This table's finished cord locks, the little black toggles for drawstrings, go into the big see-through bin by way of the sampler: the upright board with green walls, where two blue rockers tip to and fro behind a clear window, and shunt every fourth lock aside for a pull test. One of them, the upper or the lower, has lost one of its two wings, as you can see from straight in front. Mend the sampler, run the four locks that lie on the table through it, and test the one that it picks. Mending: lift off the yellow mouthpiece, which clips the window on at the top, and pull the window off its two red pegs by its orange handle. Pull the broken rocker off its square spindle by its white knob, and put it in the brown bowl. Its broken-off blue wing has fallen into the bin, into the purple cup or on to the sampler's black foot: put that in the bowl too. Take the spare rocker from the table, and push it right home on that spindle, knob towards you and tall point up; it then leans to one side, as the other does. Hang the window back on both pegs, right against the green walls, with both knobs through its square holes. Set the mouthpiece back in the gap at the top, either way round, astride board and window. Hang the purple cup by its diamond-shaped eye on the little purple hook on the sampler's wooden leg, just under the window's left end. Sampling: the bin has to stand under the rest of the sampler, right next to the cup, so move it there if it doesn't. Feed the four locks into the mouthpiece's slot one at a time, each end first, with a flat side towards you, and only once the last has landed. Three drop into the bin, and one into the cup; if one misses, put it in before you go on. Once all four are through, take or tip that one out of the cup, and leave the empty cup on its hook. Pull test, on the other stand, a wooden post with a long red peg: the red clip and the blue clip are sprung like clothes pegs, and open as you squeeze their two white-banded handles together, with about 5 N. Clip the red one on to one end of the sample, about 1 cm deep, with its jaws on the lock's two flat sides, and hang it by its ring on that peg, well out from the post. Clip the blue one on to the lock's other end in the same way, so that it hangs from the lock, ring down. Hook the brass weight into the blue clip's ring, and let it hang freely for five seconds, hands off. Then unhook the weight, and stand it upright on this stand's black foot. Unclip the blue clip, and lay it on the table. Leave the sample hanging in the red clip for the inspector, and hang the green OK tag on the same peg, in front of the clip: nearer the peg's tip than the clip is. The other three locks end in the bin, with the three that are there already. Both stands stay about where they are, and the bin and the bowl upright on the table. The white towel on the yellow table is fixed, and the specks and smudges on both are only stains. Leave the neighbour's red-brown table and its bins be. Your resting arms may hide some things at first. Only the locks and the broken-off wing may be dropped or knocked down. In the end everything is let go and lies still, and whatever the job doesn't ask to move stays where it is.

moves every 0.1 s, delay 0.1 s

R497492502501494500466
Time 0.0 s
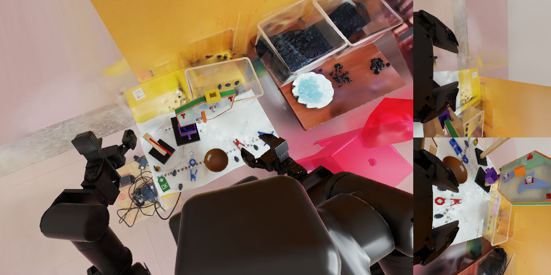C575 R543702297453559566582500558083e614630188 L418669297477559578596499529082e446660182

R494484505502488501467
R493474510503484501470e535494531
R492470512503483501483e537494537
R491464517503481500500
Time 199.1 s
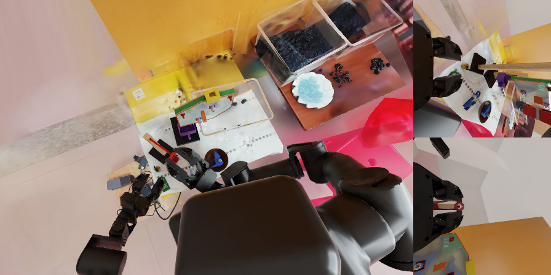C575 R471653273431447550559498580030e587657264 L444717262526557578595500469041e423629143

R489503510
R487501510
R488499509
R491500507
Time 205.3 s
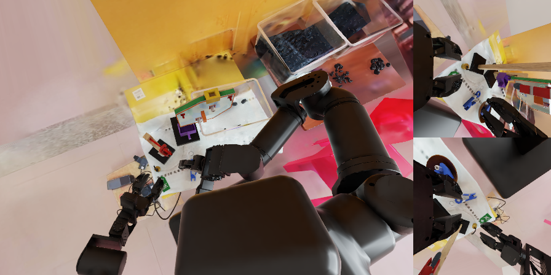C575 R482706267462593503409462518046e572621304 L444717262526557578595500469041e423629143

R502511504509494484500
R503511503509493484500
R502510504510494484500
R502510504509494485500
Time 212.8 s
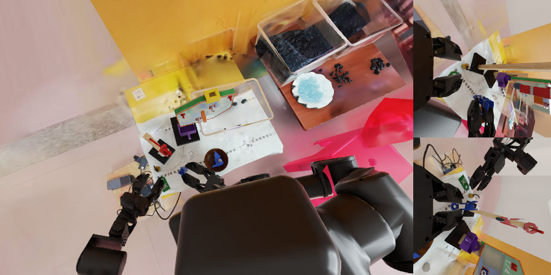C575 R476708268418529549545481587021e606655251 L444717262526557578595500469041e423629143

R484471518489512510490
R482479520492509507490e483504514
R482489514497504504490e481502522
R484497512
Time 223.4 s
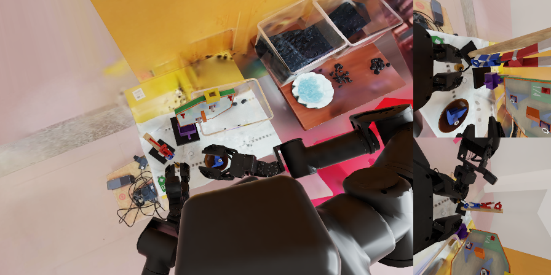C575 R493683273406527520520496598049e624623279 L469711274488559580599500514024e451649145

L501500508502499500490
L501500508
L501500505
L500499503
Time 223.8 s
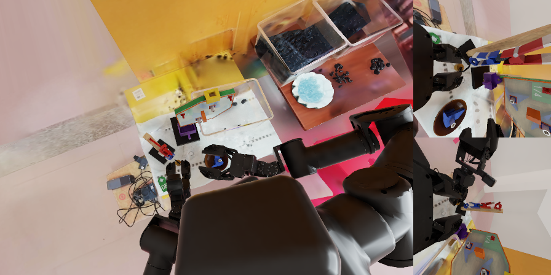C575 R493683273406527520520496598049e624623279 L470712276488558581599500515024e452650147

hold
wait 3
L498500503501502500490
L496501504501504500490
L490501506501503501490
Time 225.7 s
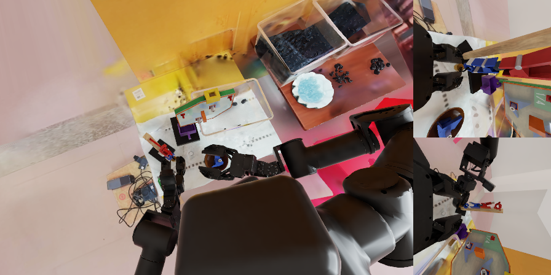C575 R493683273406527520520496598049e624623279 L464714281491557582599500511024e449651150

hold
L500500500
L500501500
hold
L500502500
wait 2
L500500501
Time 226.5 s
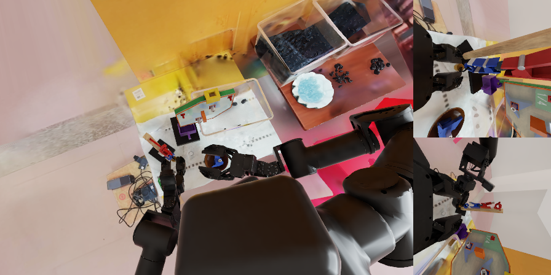C575 R493683273406527520520496598049e624623279 L464714281491557582599500512024e449651150

L500501501
hold
L500501500
hold
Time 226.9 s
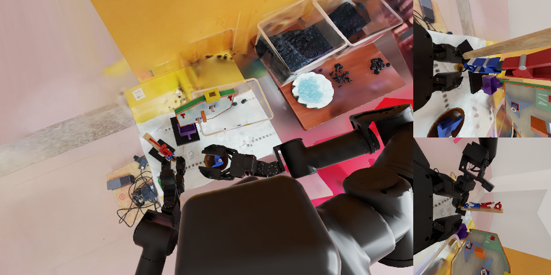C575 R493683273406527520520496598049e624623279 L464715281491557582599500512024e449652150

L500502500
L500502500
L500503500
L500500500
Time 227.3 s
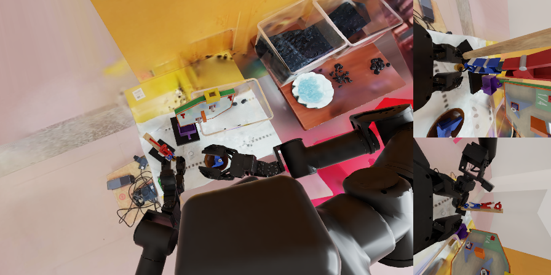C575 R493683273406527520520496598049e624623279 L464715281490556582599500512024e449652150

hold
hold
hold
hold
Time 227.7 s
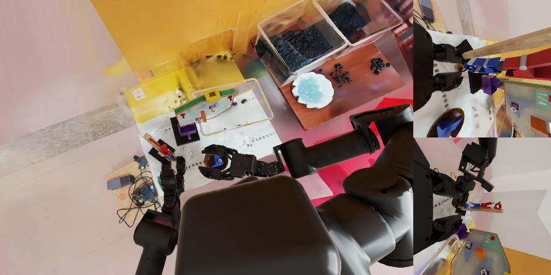C575 R493683273406527520520496598049e624623279 L465715281491556582599500511024e449652150

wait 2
L499500500501500500520
L499500500501500500520
L500501500500500500518
L500502499499500500508
L500502499
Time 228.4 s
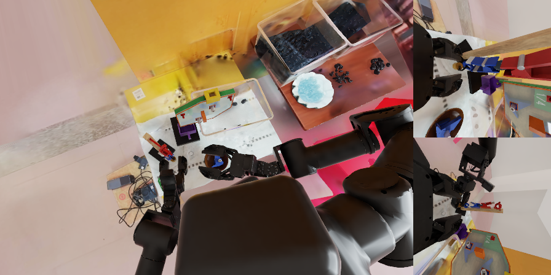C575 R493683273406527520520496598049e624623279 L464714282491556583599500512040e449652150

hold
hold
hold
hold
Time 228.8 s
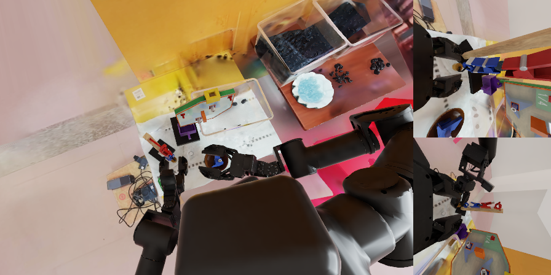C575 R493683273406527520520496598049e624623279 L464715282491556582599500511042e449652150

hold
L502491485
L504481471
L504487476
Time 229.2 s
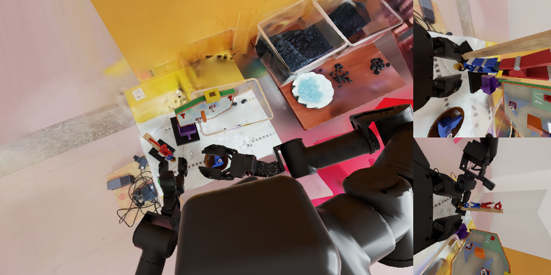C575 R493683273406527520520496598049e624623279 L464712279490556582599500512042e449650148

L502497490
hold
hold
hold
hold
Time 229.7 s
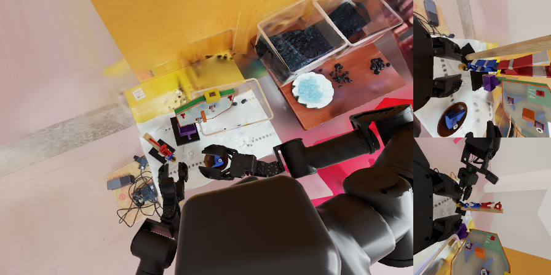C575 R493683273406527520520496598049e624623279 L465710275491556582599500512042e447647144

hold
hold
hold
hold
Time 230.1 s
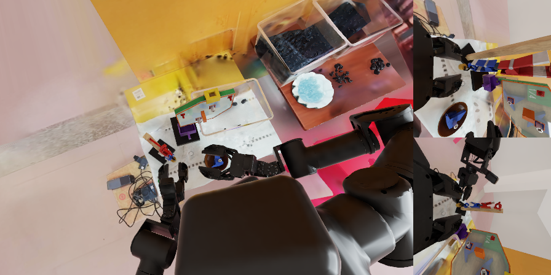C575 R493683273406527520520496598049e624623279 L465710274491556582599500512042e447647144

hold
hold
hold
hold
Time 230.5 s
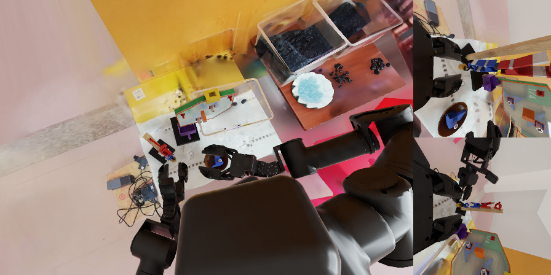C575 R493683273406527520520496598049e624623279 L465710274491556582599500512042e447647144

hold
hold
hold
hold
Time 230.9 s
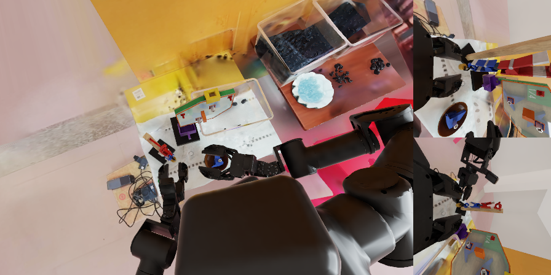C575 R493683273406527520520496598049e624623279 L465710274491556582599500512042e447647144

hold
hold
hold
hold
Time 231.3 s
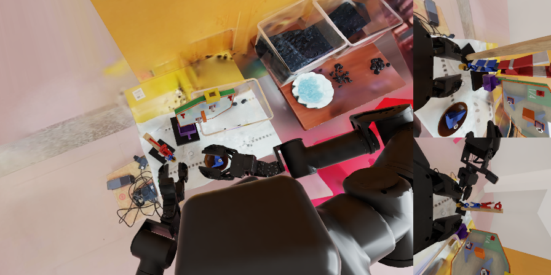C575 R493683273406527520520496598049e624623279 L465710274491556582599500512042e447647144

hold
hold
hold
hold
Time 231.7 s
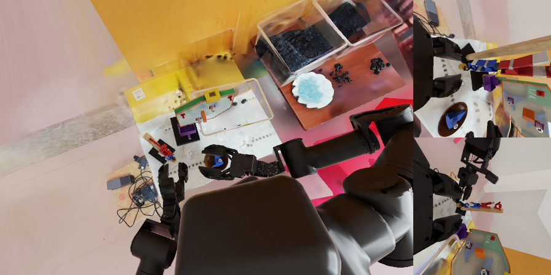C575 R493683273406527520520496598049e624623279 L465710274491556582599500512042e447647144

hold
hold
hold
hold
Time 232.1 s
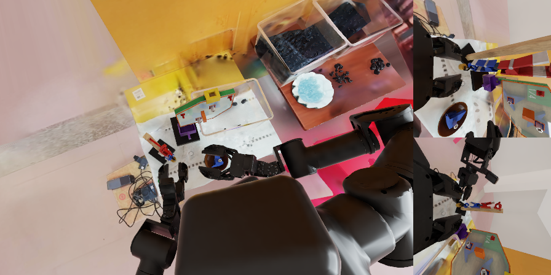C575 R493683273406527520520496598049e624623279 L465710274491556582599500512042e447647144

hold
hold
hold
hold
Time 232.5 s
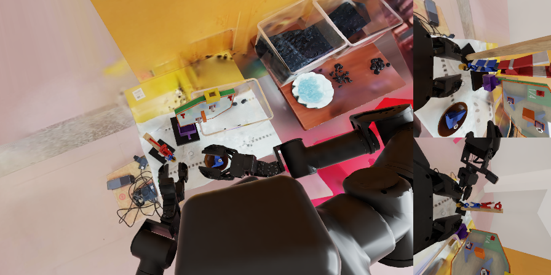C575 R493683273406527520520496598049e624623279 L465710274491556582599500512042e447647144

hold
hold
hold
hold
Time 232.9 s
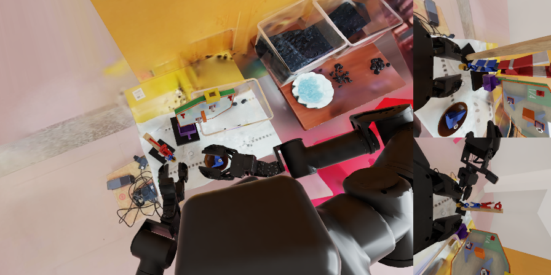C575 R493683273406527520520496598049e624623279 L465710274491556582599500512042e447647144

hold
hold
hold
hold
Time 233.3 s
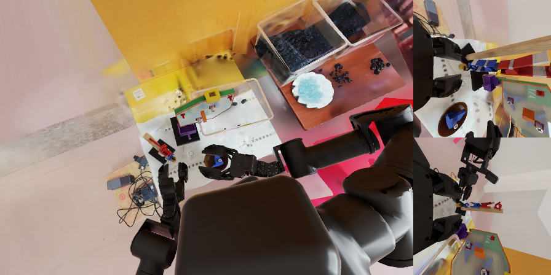C575 R493683273406527520520496598049e624623279 L465710274491556582599500512042e447647144

hold
hold
hold
hold
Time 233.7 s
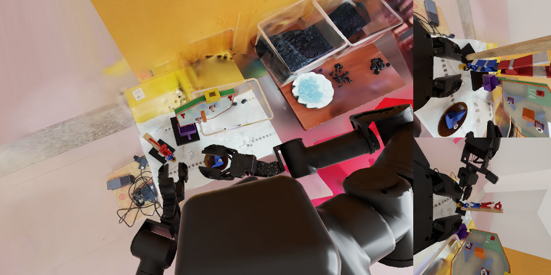C575 R493683273406527520520496598049e624623279 L465710274491556582599500512042e447647144

hold
hold
hold
hold
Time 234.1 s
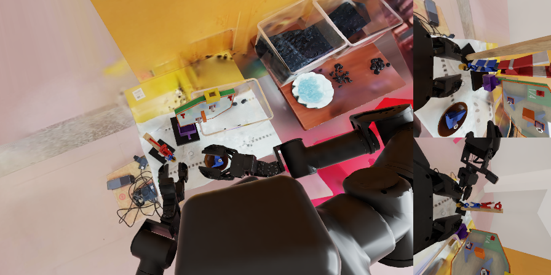C575 R493683273406527520520496598049e624623279 L465710274491556582599500512042e447647144

hold
hold
hold
hold
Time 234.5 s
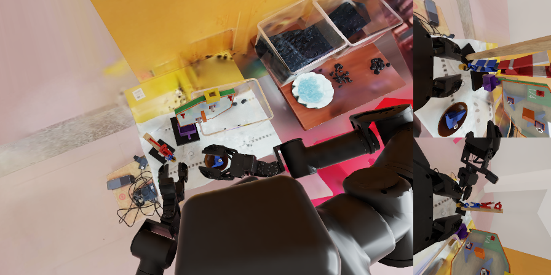C575 R493683273406527520520496598049e624623279 L465710274491556582599500512042e447647144

hold
L498504505
L497508508
L498507508
L500505508
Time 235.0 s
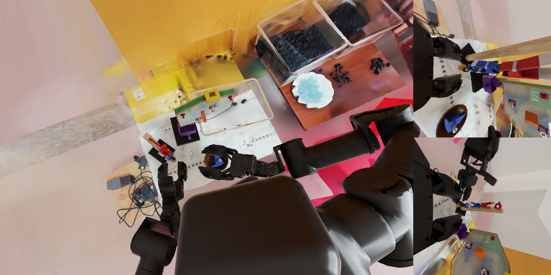C575 R493683273406527520520496598049e624623279 L464712276490556582599500512042e448648145

L500504508
L500504508
L501505507
L501505507
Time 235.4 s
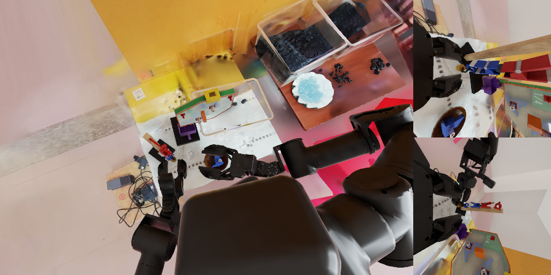C575 R493683273406527520520496598049e624623279 L464713278490556582599500512042e448649147

L500504507
L500502505
L501502502
L502502501
